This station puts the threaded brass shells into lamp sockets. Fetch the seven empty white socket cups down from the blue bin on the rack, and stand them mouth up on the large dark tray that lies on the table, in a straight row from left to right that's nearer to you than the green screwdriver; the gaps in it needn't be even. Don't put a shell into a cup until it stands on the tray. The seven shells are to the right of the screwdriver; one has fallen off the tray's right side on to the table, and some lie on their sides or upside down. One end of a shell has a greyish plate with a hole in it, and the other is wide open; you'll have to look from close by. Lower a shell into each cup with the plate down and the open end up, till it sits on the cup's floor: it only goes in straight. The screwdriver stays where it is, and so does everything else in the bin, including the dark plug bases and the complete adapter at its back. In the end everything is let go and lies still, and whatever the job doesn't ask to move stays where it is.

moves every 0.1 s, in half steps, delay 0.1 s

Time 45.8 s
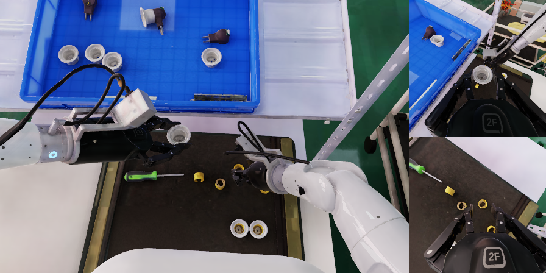C565 R527738341473587542583498556043e573626252 L495674326574560531541496409048e389616252

R492502506 L561618412498520494490
R494500500 L555624420500514498490
R496500500 L552628427500510500490
L548634431502510500490
L542642437500508500490
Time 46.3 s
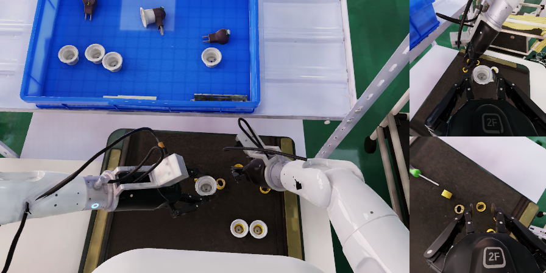C565 R526738342473586542584499555043e571627252 L509702309578558523528500404048e395634246

L535646448
L535644456496498500490
L528632466
L524618470
L517586483
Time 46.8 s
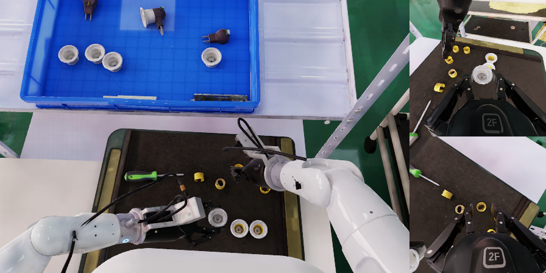C565 R526738342473586542584499555043e571627253 L514736302578559523527502404048e407650239

L515564483
L511530491
L508510494
L504498498
hold
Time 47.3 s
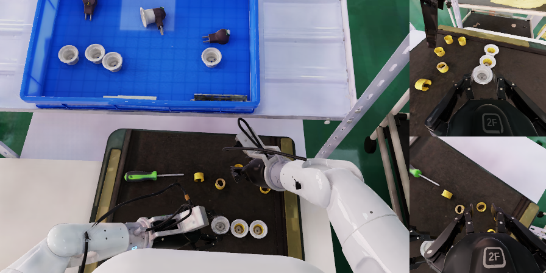C565 R526738342473586542584499555043e571627253 L516744300578559522527500404048e416655238

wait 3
L500508498
L500516498
L500520498
L500518496
L502510498500500500519
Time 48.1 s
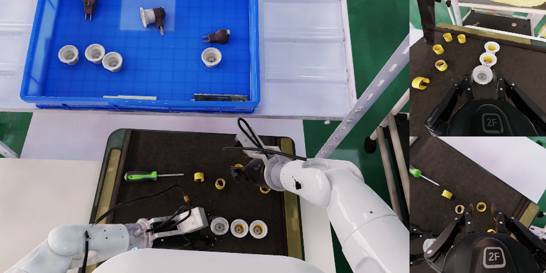C565 R526738342473586542584499555043e571627253 L515747300578559522527500404047e417656238

L504502500500500500519
L502500500500500500515
L500502500500500500505
hold
hold
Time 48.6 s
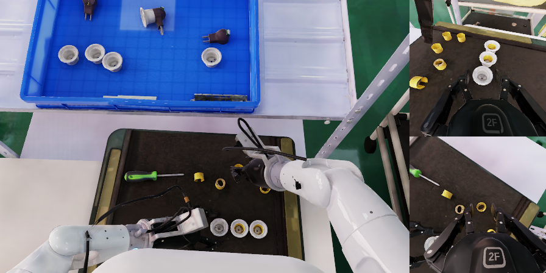C565 R526738342473586542584499555043e571627253 L516748299578559522528500404065e417656238

hold
L500472500
L500446502
R498504500500516500500 L493410508
R500506502500532500500 L487384515504502504500
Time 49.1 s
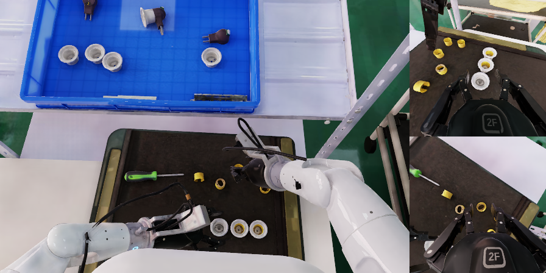C565 R526739342475587543587501549043e570628252 L517737298578558521529496404065e411651239

R498524502502520498500 L486360529508504502500
R500540504504508496500 L484354535508504502500
R500544498 L483354543504504502500e455412555
R500536496 L487354547504506502500
R502520498500500500468 L486354563506502500493
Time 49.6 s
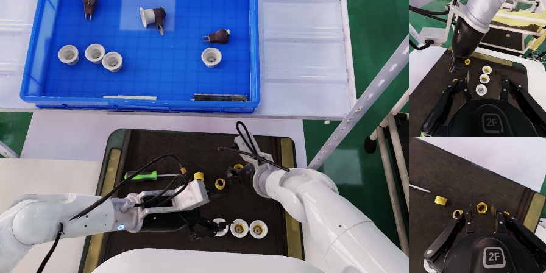C565 R526746343481586547592499539043e567631252 L516702305579558519526496404065e398635248

R498508498498500502468 L488356569506500500493
R498500500500500502477 L487364579508494496495
R500500500500502500489 L488364591511488491500
R497484488498492498489 L484380601509480491500
R495468476494484496489 L485390611509476491500
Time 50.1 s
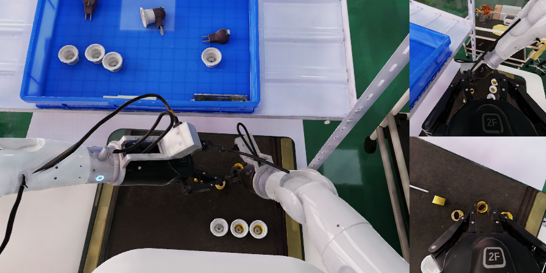C565 R525746341480587546591499541023e565630253 L514670323580553527533499406059e397620257

R491452456479470487490 L484408627513468491500
R490448436467458480490 L486420635514464493500
R471448416481448491490 L488450637514462495500
R462458398498442504490 L491466645516458495500
R481484383511444515490 L495504641514458499500
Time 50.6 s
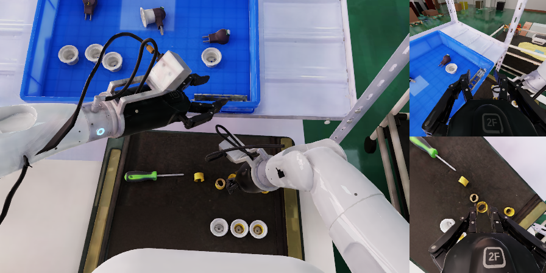C565 R518734322470592525562499579023e573622252 L508654362566543562567504426059e405616262

R483494385520450527490 L502528634512460503500e596548528
R483508393511474521490 L507556610502470506500e606542530
R484514405502496508490 L513572587492478506500
R480514433 L510558562492486504500
R491520452 L513532541498492502500
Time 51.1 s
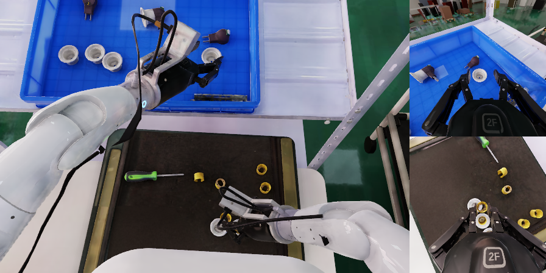C565 R513736299456586524547500588023e591626239 L507666385548546575582507443059e420621267

R499512482 L509514519
R502506492 L504506506
hold
hold
hold
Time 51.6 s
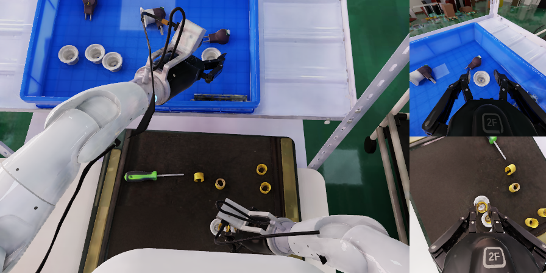C565 R513737297456586525547499588023e592627237 L508668388547546575582507444059e426621269

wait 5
R488502505 L500512504
R479502511 L502522508
R479510511 L504532508
R489518509 L508534507
R496522504 L508530506
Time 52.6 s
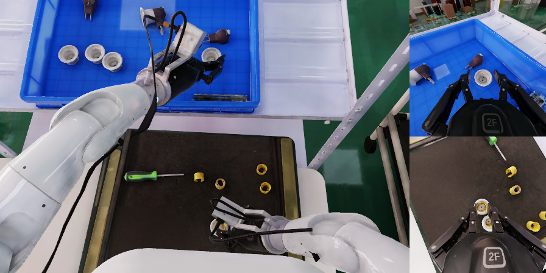C565 R510740299456586525547499588023e590628238 L509673390547546576582508444059e429622269

R498520500 L506528506
R498516500 L504516502498502498473e506492504
R496514500 L502506500498500498473e500490504
R496508500498498500515 L498494504500498500481
R498504500498498500515 L496494504502500500485
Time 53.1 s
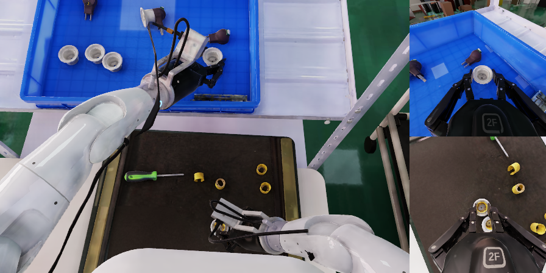C565 R510743299456586524547499589025e588630238 L509677390547546575582507444048e431622269

R498500502500500500512 L500496500500500500485
L496498502500500500485
R496498502
hold
hold
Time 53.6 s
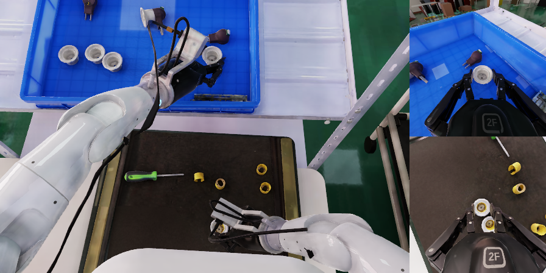C565 R510743299456587524547499588036e588630239 L509676390548546575582507443048e429620269

L500474492
L499448486
R508482504 L496412460500504502490
R519464509500502500500 L490392436498506502490
R548444525496518500500 L482406403496518504490
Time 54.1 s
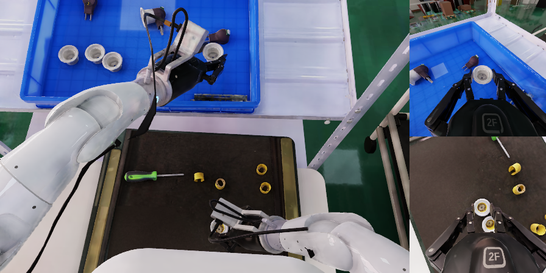C565 R513739300456587524549500587036e590627239 L510660379551548572579506440048e418615268

R568434538494532498500 L475432379492528504490
R589442551492542494500 L464482368486536503490
R601456554490548495500 L464510366484540503490
R608474558494556494500 L462546370484536499490
R612490559496560494500 L470560374488534495490
